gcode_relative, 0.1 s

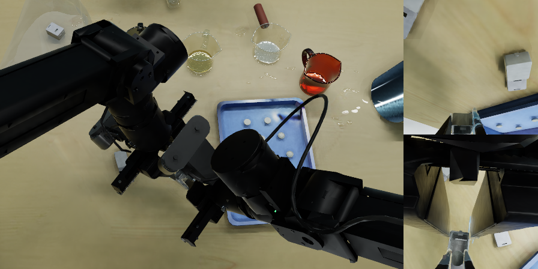R 212 0 62, 38 55 -74, 82 -57 0, 10. L 229 22 49, -26 -35 -90, 82 -57 -1, 18. Camera 2 12 711, 40 -4 -92, 0 -100 4

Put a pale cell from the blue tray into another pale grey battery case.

T1 G91 G1 X-0.2 Y0.5 Z-0.7 A0.0 B0.0 C0.0 S3.9
T2 G91 G1 X0.0 Y0.0 Z0.0 A0.0 B0.0 C0.0 S7.3
